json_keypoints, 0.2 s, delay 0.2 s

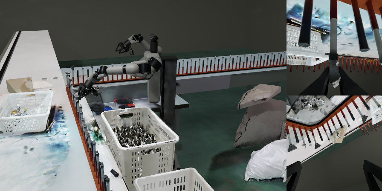R 321 -248 564, 78 0 -62, 30 88 37, 89. L 585 402 375, 57 41 -71, -60 80 -1, 14. Base. Camera 274 2209 1039, -7 -94 -34, -100 7 0
{"right": {"points": [226.8, -248.3, 638.4, 304.6, -295.9, 543.3, 336.7, -200.1, 584.0]}, "left": {"points": [517.0, 352.3, 460.8, 575.1, 415.4, 375.2, 595.1, 388.4, 375.5]}, "base": [0.0, 0.0, 0.000]}

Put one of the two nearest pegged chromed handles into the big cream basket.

{"left": {"points": [518.3, 350.5, 468.1, 580.6, 408.3, 382.8, 592.5, 392.2, 383.0]}}
